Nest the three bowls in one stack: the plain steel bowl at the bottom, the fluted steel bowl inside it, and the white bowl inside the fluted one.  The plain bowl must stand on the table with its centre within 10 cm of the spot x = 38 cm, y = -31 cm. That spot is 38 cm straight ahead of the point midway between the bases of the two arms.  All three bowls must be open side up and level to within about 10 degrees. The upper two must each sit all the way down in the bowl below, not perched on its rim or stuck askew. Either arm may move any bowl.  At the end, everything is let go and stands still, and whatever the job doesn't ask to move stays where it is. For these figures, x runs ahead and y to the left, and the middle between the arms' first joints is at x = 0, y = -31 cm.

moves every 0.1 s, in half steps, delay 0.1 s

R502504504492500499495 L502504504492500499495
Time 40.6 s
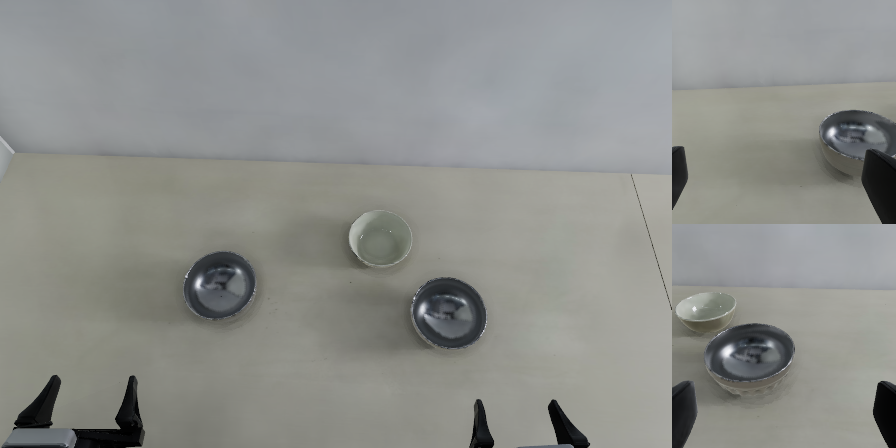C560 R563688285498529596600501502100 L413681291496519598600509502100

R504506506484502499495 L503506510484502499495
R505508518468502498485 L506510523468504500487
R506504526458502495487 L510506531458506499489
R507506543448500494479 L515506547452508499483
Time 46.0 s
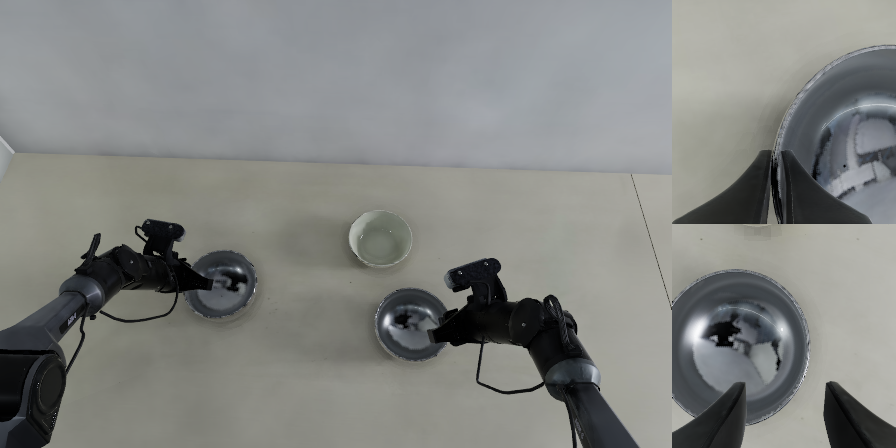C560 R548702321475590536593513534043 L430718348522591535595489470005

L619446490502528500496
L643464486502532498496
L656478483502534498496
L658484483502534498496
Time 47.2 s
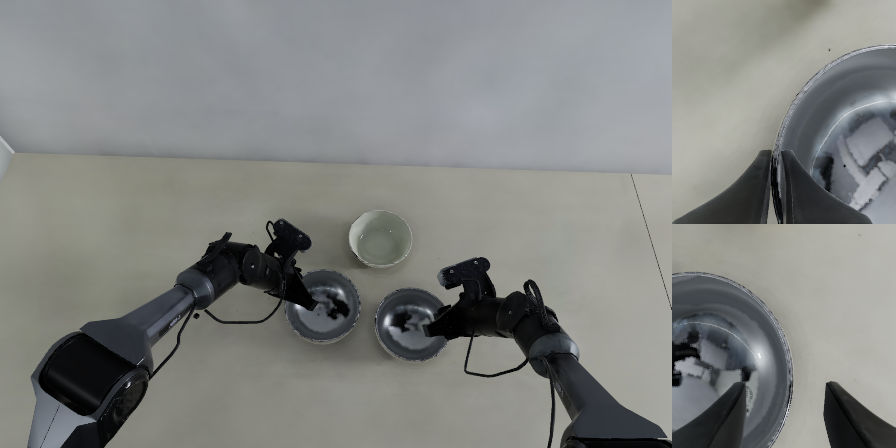C560 R549716328475590535593512534043 L482718343534591523574490433005

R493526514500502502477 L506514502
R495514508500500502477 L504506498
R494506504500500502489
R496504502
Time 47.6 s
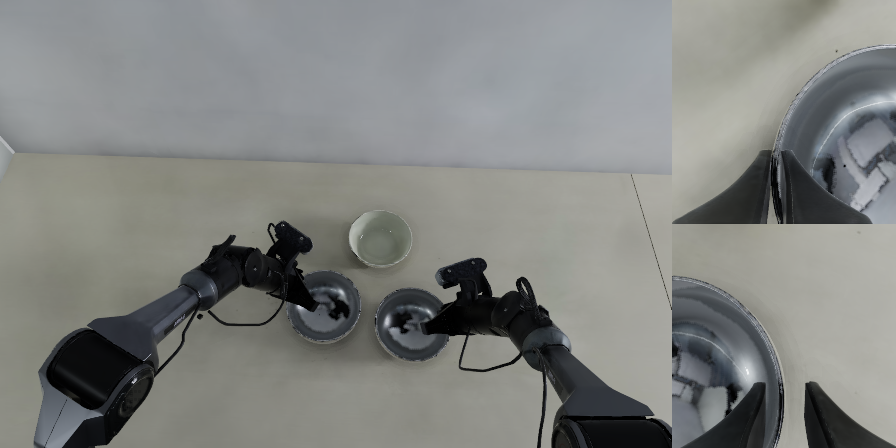C560 R549719329476590536593512534021 L482720343534591524574490433005

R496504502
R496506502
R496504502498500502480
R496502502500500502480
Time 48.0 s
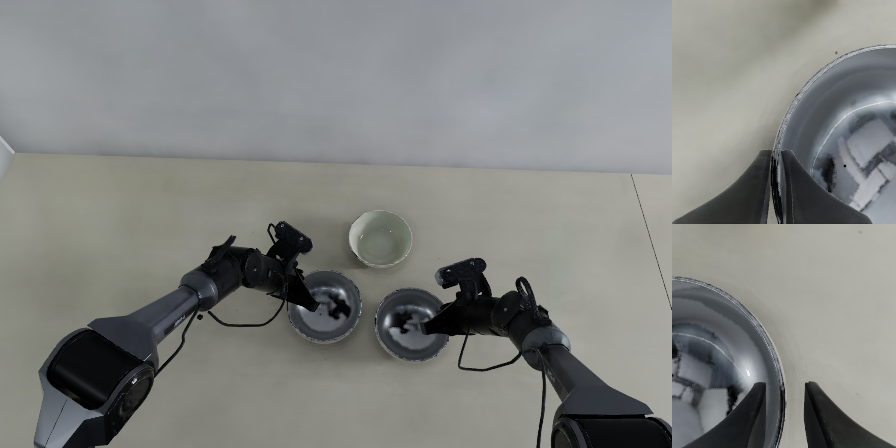C560 R548720329475590536593513533008 L482720343535591524574489434005

R498500502500500502493
hold
hold
hold
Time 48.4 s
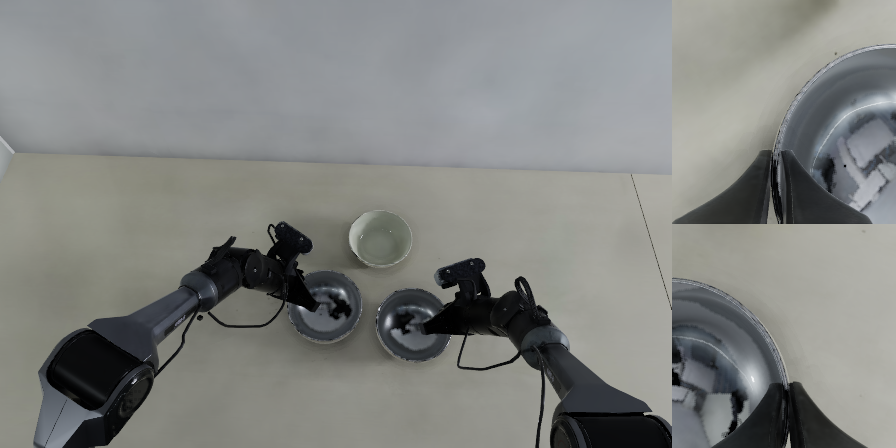C560 R548720329475590536593513533004 L482720343535591525574489434005

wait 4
L500500500498500500524
L500498500498500500524
L500498500500500500517
hold
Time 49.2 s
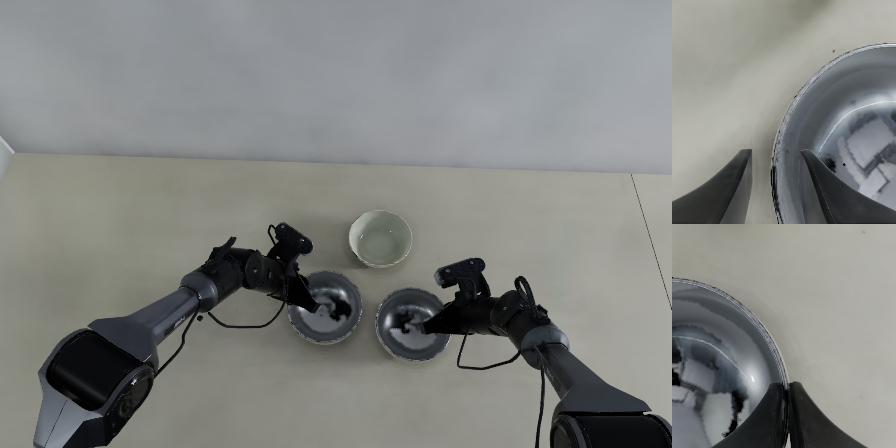C560 R548720329475590536593513533004 L482720343535591524574489434027

hold
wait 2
R500478500 L492480497
R500456500 L484462493
R494416504500494500498 L472430476506500496500
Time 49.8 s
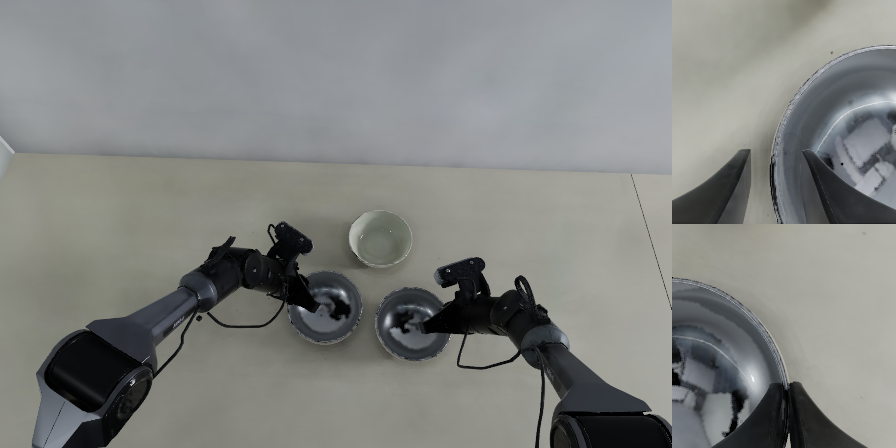C560 R548718329474590535593514533004 L482717343536590525574489433027

R491384509502486498498 L459412459510500495500
R471362516502482498498 L443420422521498489500
R455356517502480498498 L439432392527498484500
R414396522500480498498 L441446374533496480500
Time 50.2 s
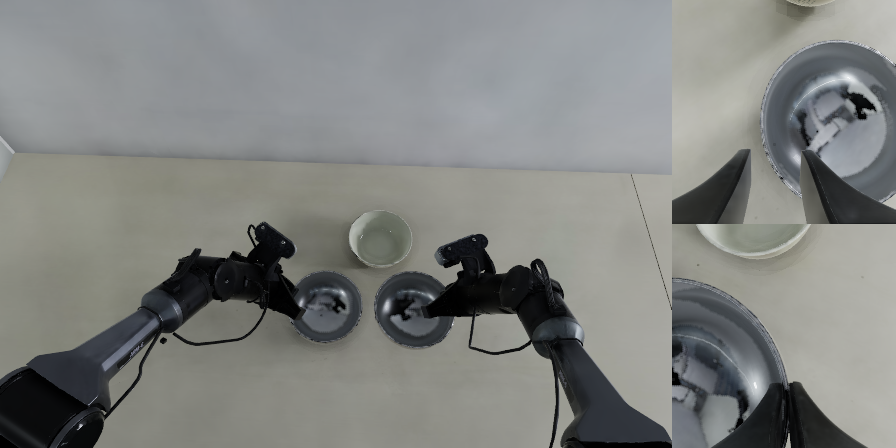C560 R543699333471590533590514542004 L475703331541585533573491432027

R380438528500478498498 L445448372535496480500
R364478531500480498498 L450450378535496480500
R363502533498482498498 L452452382535496482500
R384508530498486498498 L457460399529496484500
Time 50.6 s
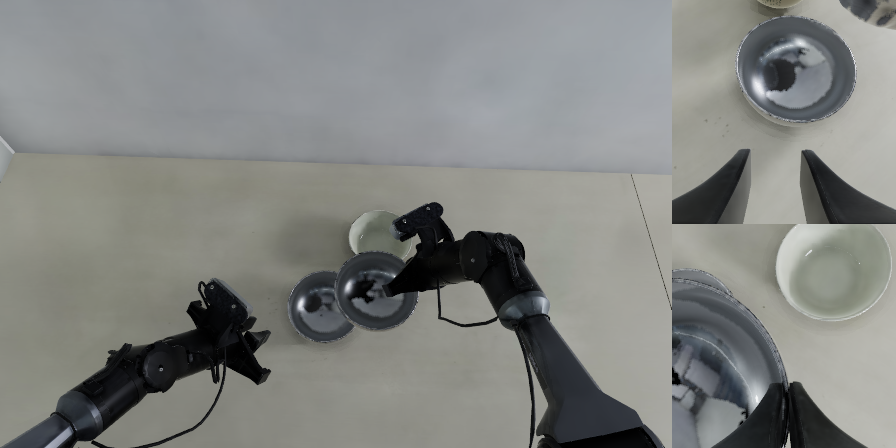C560 R522692338467590529583514554004 L467693309550572549573496432027

R402506529500488498498 L462466413525496486500
R428502521502492498498 L470476438519496491500
R449498518502494498498 L477484454514496495500
R473494510 L486492477508496499500
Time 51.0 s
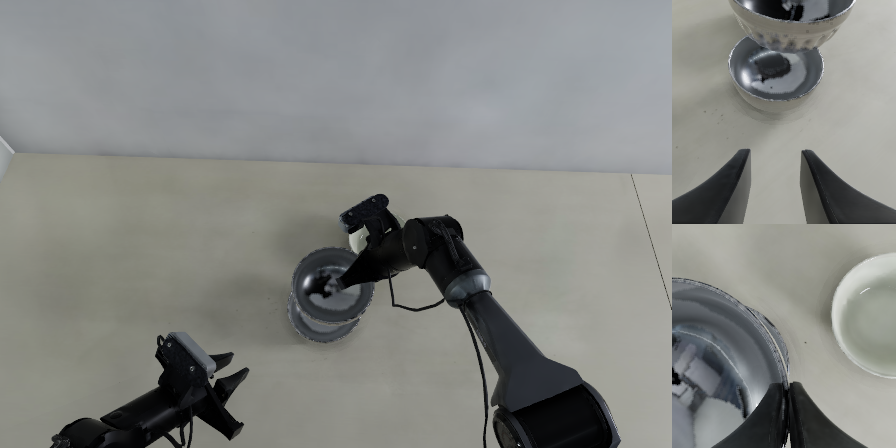C560 R507694342465590525579514559004 L461687296554561558574499433027

R489494507 L493498491
R500492504
R502492504 L500504500
R502492502 L500506500
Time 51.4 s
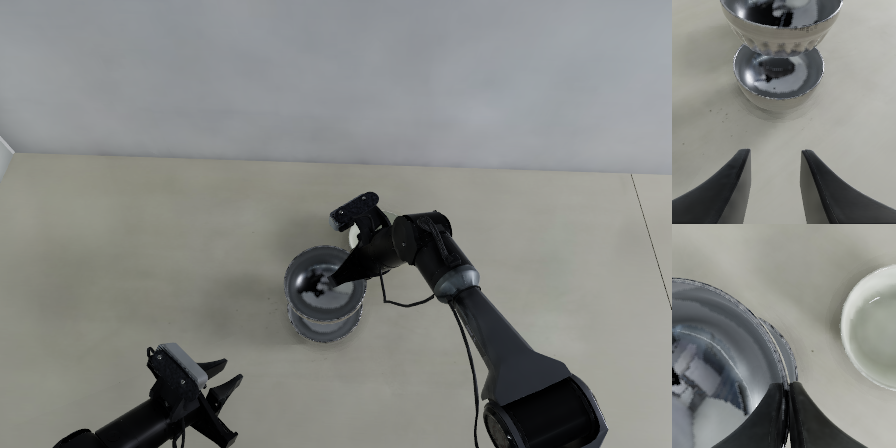C560 R506694342465590525579514560004 L461687295553560560575500434027

R502492504 L500506500
R502494502
R500494502
R500494502
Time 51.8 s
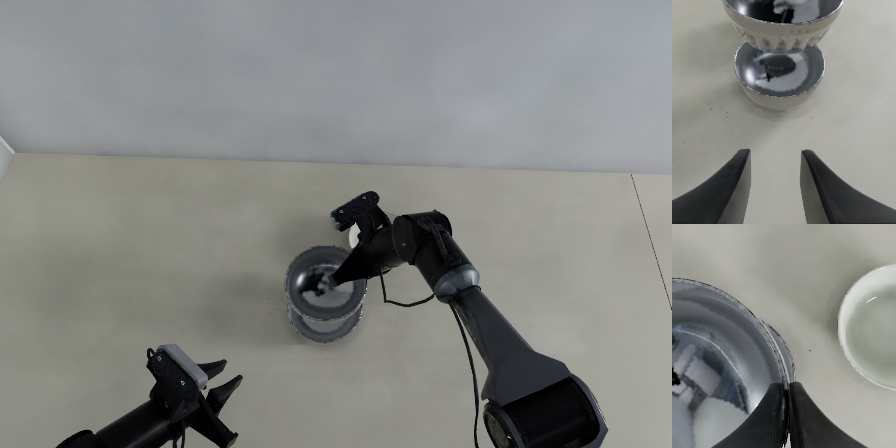C560 R507694342466591525580513559004 L460687295553560560575500434027

R498494502
R498494502
R500496500
hold
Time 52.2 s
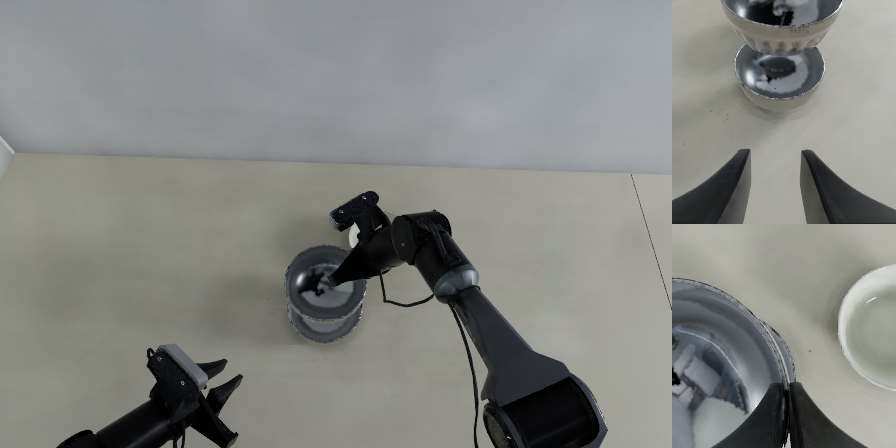C560 R506694342466591526580513559004 L461687295553560560575500434027

hold
hold
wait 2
R498524500
R494548498
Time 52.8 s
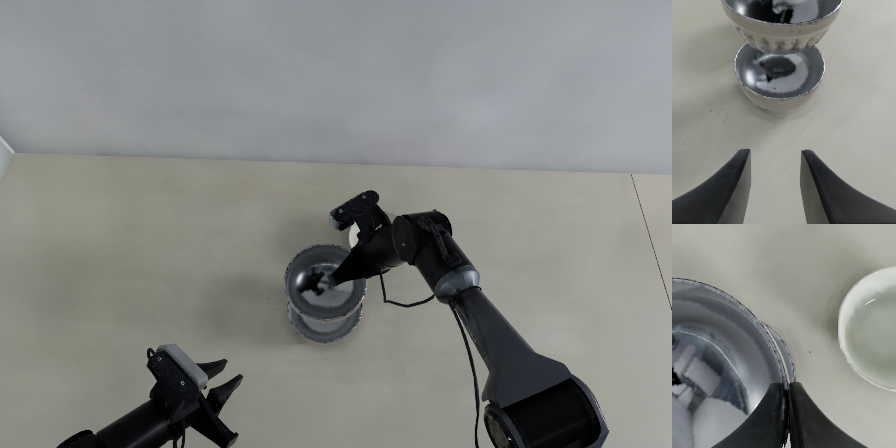C560 R506694343466590526580513559004 L461687295553560560575500434027

R494578496
R494598496
R494598498
R494586498
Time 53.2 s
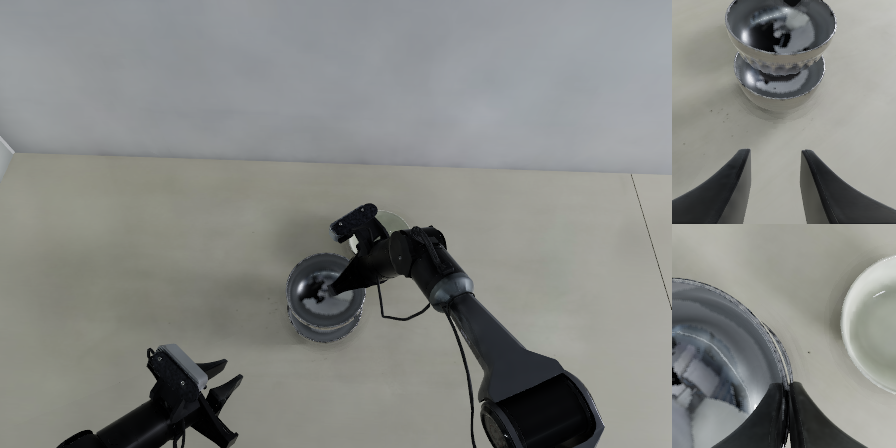C560 R506706342467590527580512559004 L461687295553560560575500434027

R494562498
R496548498
R496532498
R496522496
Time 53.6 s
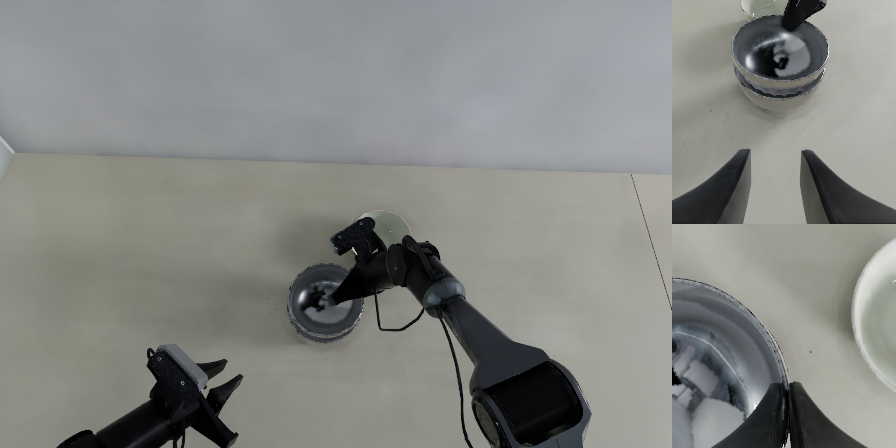C560 R506713342466590527580512559004 L461687295553560560575500434027

R496516496
R498514496
R498514496
R498514496
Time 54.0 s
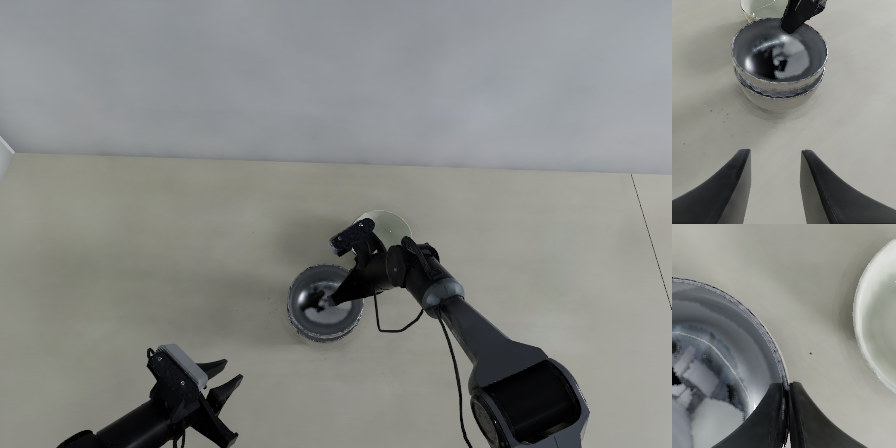C560 R506714342466590527580512559004 L461687295553560560575500434027

R498510496
R500508496
R500504498
hold
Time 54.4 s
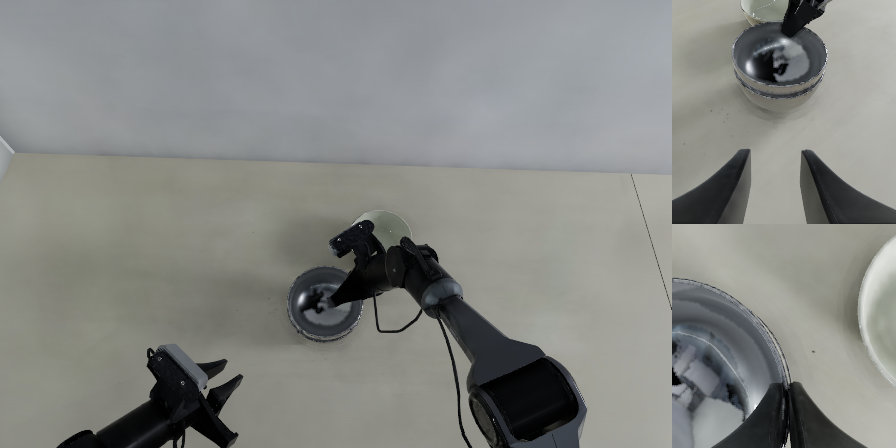C560 R506715342466590526580513559004 L461687295553560560575500434027

hold
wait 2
R500500500500500500526
R500500500500500500526
R500500500500500500517
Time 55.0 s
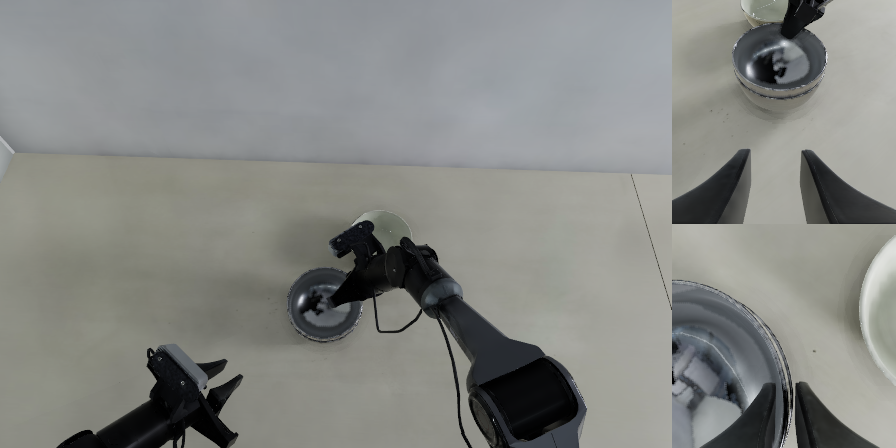C560 R506715342466590526580513559027 L461687295553560560575500434027

hold
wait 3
R506480494
R515462489
R535432486500506502500
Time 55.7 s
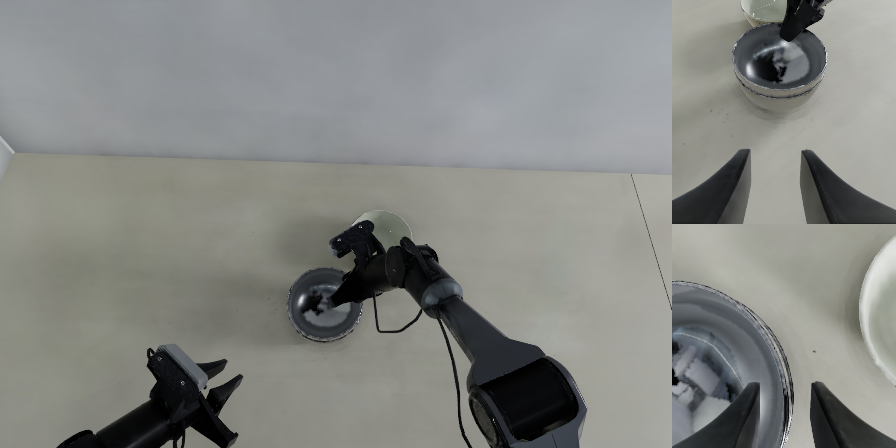C560 R506713342465590527580513559028 L461687295553560560575500434027

R553412486500512504500
R586444528499524508509
R610482568501532510509
R618510590501534512510
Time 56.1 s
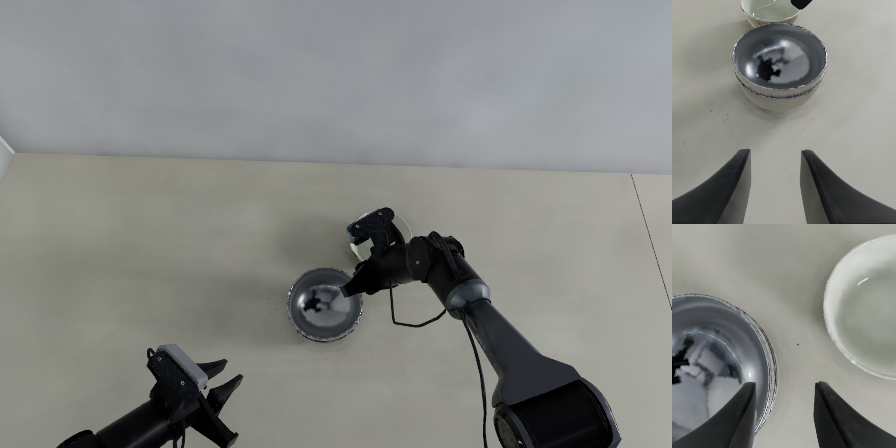C560 R516703345465588532585516551036 L461687295553560560575500434027

R611518598503532512506
R594514589505528512500
R579510580505524510500
R558506560503518508500
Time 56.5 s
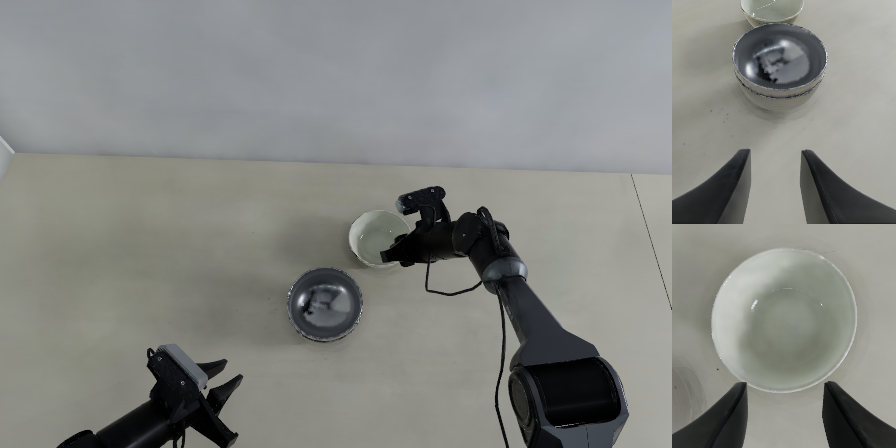C560 R533707360465585539591522535042 L461687295553560560575500434027

R545504547504514506500
R526500528502508504500
R513498515
R508496507
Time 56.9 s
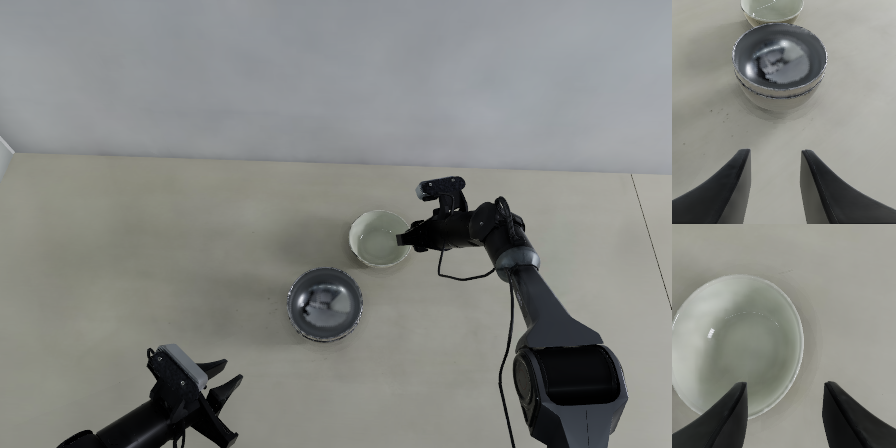C560 R537708364465584541592523531042 L461687295553560560575500434027

R506496504
R506496504
R506496504
R506496504
R504498502
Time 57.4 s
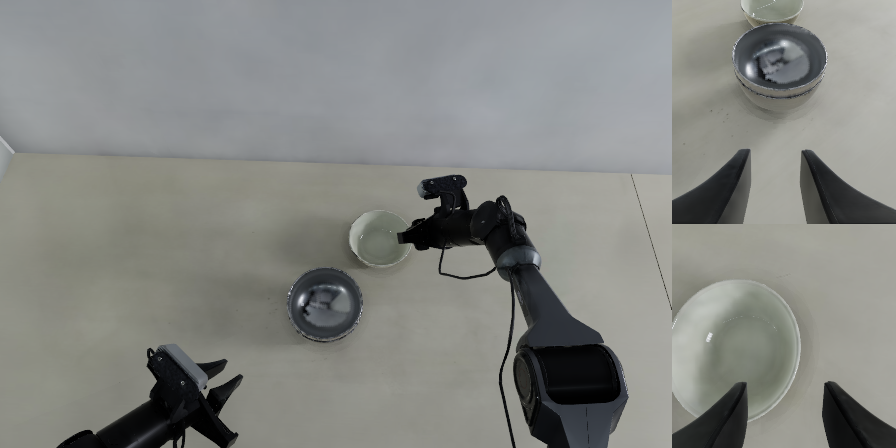C560 R538707365465584542592523530042 L461687295553560560575500434027

R502500500
hold
R498502496
hold
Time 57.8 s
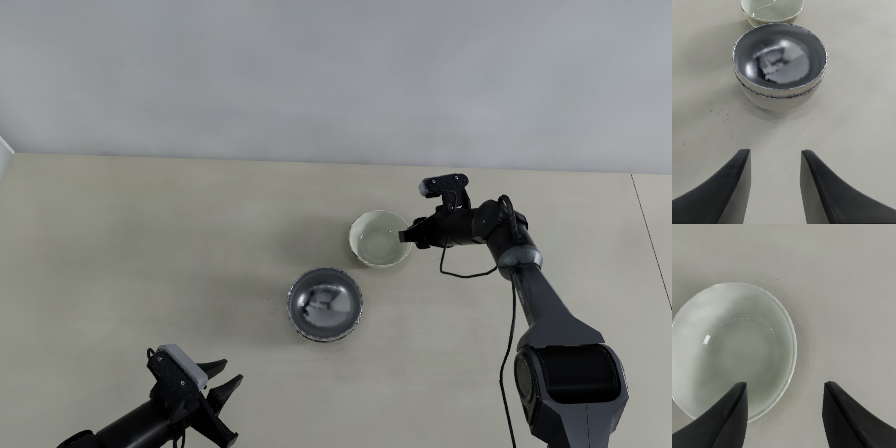C560 R538707365465584542592523530042 L461687295553560560575500434027

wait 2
R495520514
R494538530
R487558543
R481568549
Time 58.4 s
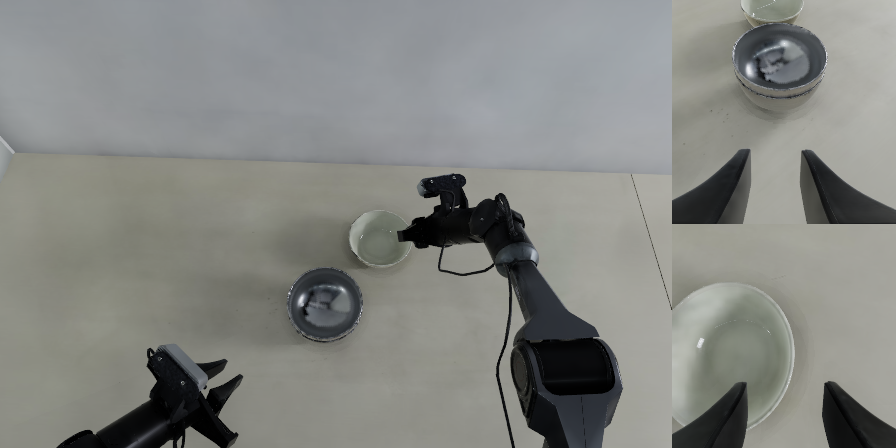C560 R537712368465584540592524530042 L461687295553560560575500434027

R479558545
R477546537
R482522523504500498479
R489506515506500498479
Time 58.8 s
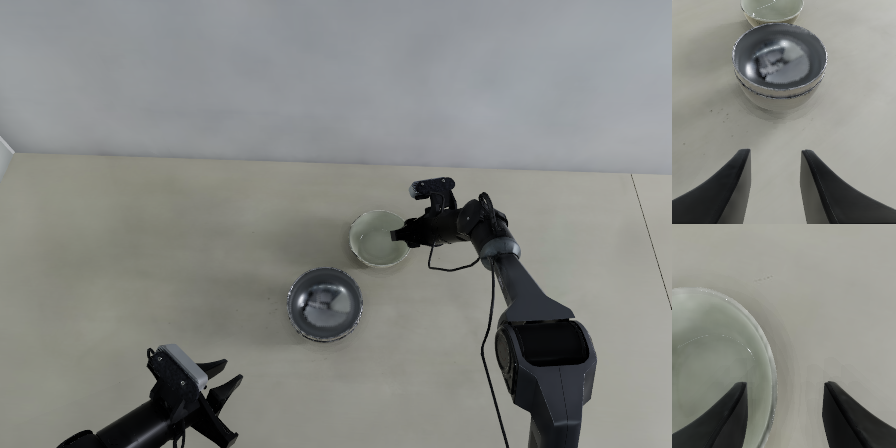C560 R535722373465585540592524530033 L461687295553560560575500434027

R493496510506500498489
R495494510
R493494508
R494494506
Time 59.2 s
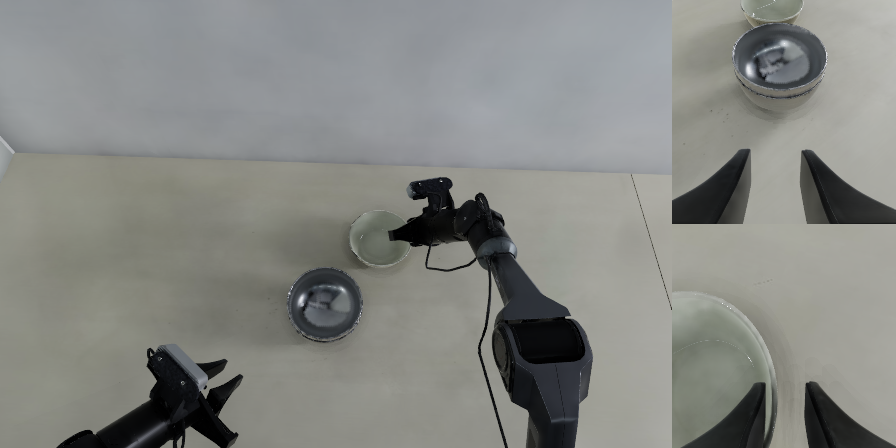C560 R535722374465585540592524530022 L461687295553560560575500434027

R496496506502500500479
R498496504502500500479
R500496502502500500492
hold
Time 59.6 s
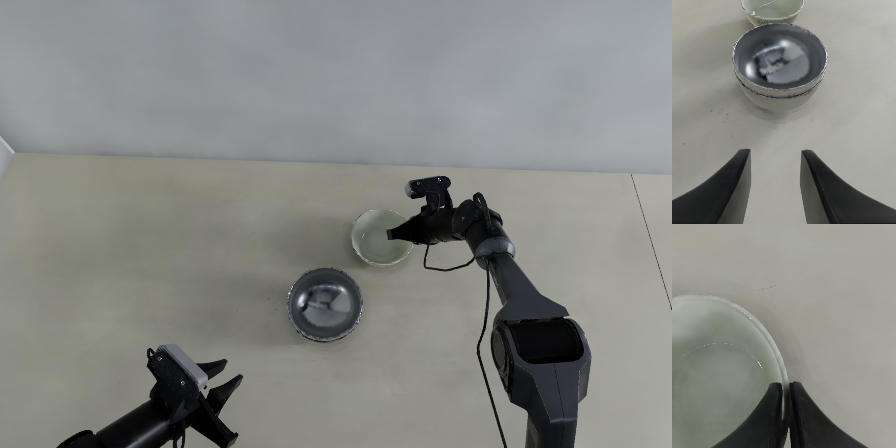C560 R535722374465584542592523531004 L461687295553560560575500434027

hold
hold
hold
hold
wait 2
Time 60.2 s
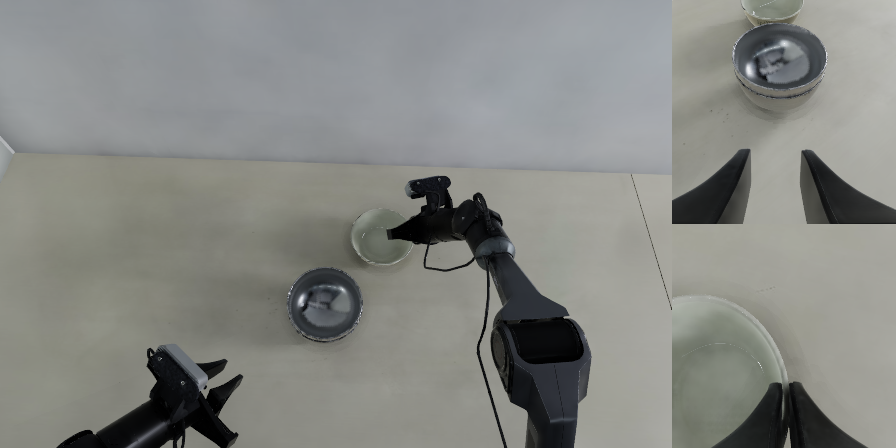C560 R535722374465584542592523530004 L461687295553560560575500434027

R500480498
R500458498
R490418493498494500497
R483384489500486500497
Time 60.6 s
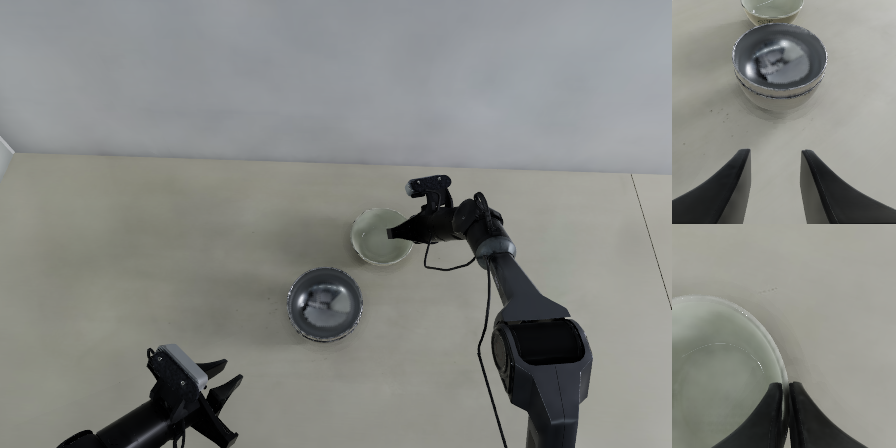C560 R534718374465584541592524531004 L461687295553560560575500434027

R466360472500480500497
R451350454500476498497
R429380423500474498497
R413412402498474498497
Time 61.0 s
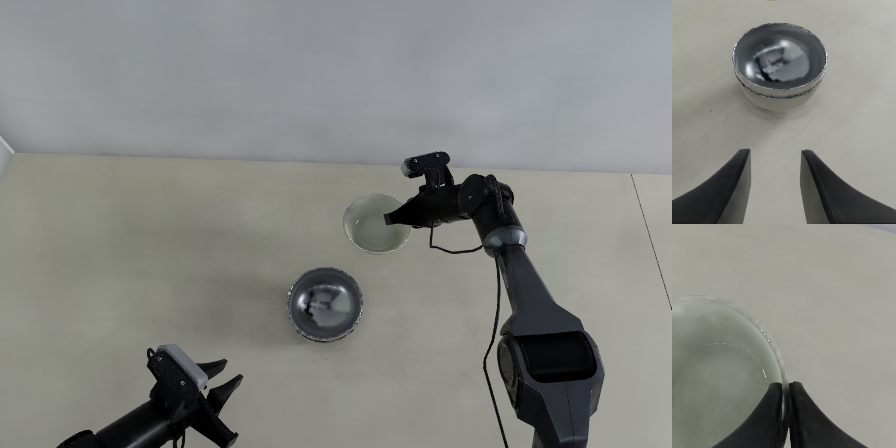C560 R527696369460583538588524541004 L461687295553560560575500434027

R406458389498476498497
R406494385496476498497
R421508400498480498497
R431506421500484500497
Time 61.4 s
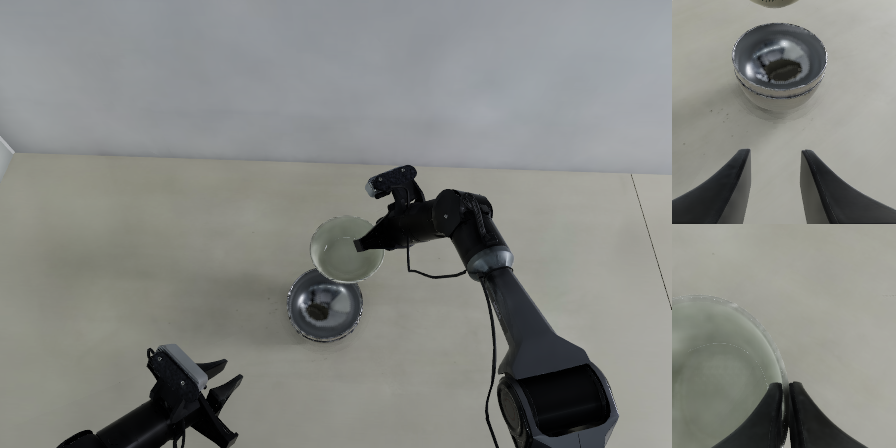C560 R512692350456585530581524553004 L461687295553560560575500434027

R448498446502488500497
R461494461504492502497
R479494481
R490494493
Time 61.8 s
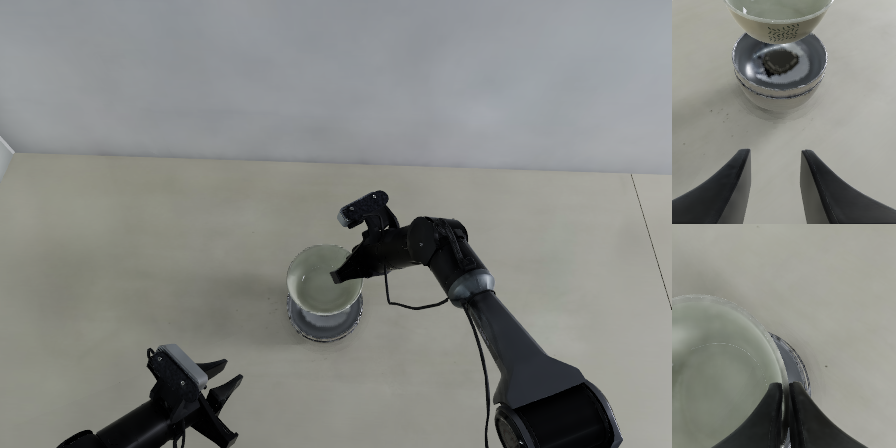C560 R504692342454584528578523558004 L461687295553560560575500434027

R498494500
R500494502
R500494502
R500494502
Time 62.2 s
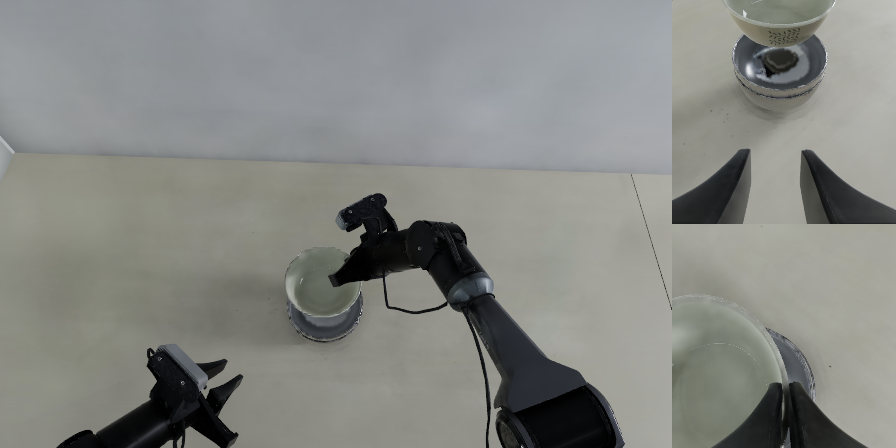C560 R504692342454584528578523558004 L461687295553560560575500434027

R500494502
R500496502
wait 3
R498518500
R498540498
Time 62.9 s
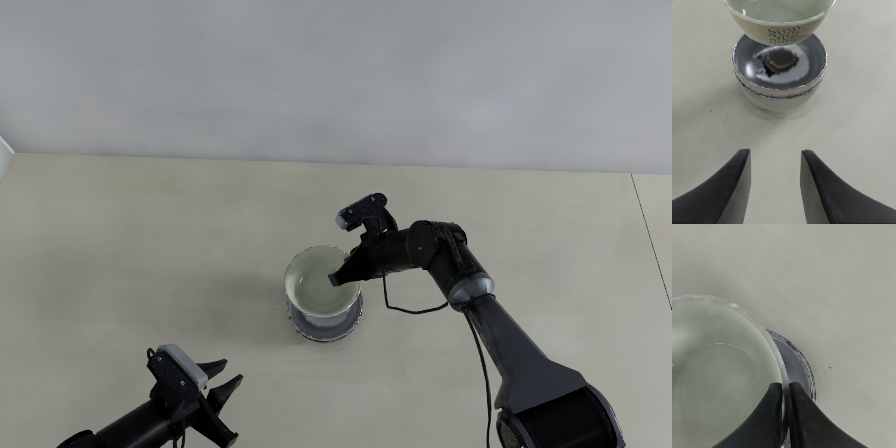C560 R504692342453584529578523558004 L461687295553560560575500434027

R500564498
R500582496
R500582498
R500574498
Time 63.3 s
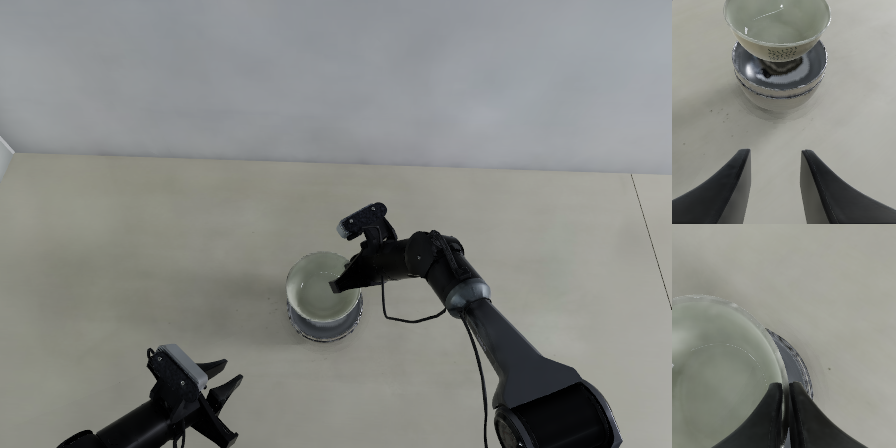C560 R504703342453583530578523558004 L461687295553560560575500434027

R498558498
R498546496
R498532496
R498522494
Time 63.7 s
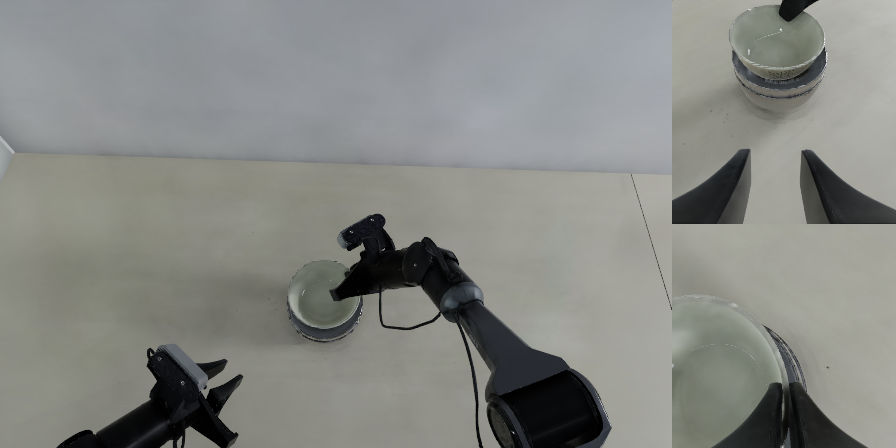C560 R504707342453583530578523558004 L461687295553560560575500434027

R498518494
R500516494
R501516492
R501516492
